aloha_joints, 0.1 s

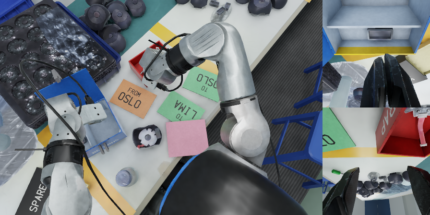R joints -109 -60 128 -12 23 59 54, 280 -294 101, 5 -57 -82, 100 -2 7, 55. L joints -114 24 -113 33 -25 22 -77, 362 66 124, 11 22 -97, -90 43 -1, 0. Camera 102 10 690, 18 -25 -95, -82 -57 0
[-1.990, 0.427, -1.966, 0.571, -0.431, 0.382, -1.348, 0.00, -1.910, -1.043, 2.226, -0.211, 0.393, 1.022, 0.936, 0.66]

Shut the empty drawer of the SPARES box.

[-1.989, 0.436, -1.969, 0.565, -0.427, 0.379, -1.346, 0.00, -1.910, -1.043, 2.226, -0.211, 0.393, 1.022, 0.936, 0.68]
